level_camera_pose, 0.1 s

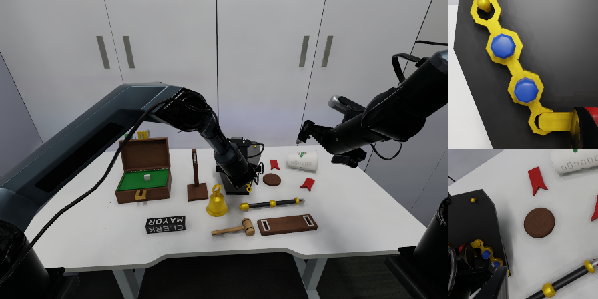R 243 261 477, -9 66 74, 89 40 -24, 100. L 47 411 624, 2 48 88, 100 0 -2, 15. Camera 505, 0 48 88, 100 0 0
R561565369491566574589540476100 L512603406502548588600500498015

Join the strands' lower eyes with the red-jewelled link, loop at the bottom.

R561565369490566574589540476100 L512603406502548588600500497000
